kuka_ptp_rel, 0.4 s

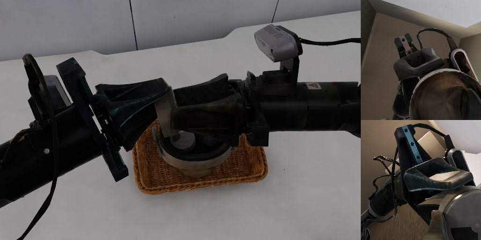R joints 32 74 -72 87 48 -49, 233 12 520, 18 98 2, 75 -13 -65, 56. L joints -20 66 -68 -88 52 -25, 241 41 541, 32 -95 3, 32 13 94, 14. Camera 8 62 926, 46 -10 -89, -21 -98 0

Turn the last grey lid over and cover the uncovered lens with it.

R: PTP_REL {A1 -6.13, A2 -0.29, A3 0.07, A4 -3.81, A5 6.34, A6 0.75}
R: GRIP(15.8)
L: PTP_REL {A1 7.66, A2 -1.39, A3 2.22, A4 -1.48, A5 7.56, A6 1.04}
L: GRIP(13.9)
